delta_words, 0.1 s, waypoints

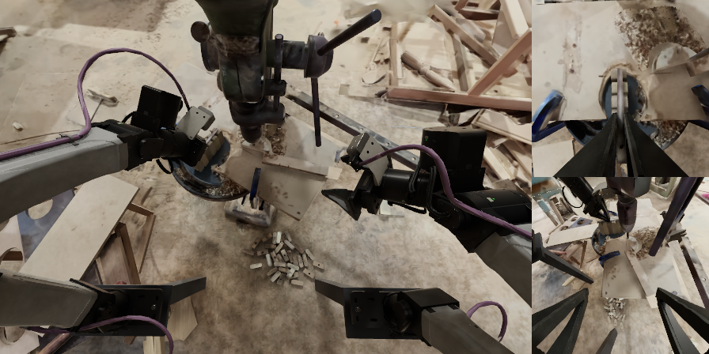R 153 444 166, -70 61 38, 54 9 84, 88. L -168 545 291, 27 86 42, 83 1 -55, 9. Camera 612, 1 94 35, 100 -1 0

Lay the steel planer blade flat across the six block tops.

R left 1 tipaway 0 open 1 L right 0 tipaway 1 ccw 1 open 23
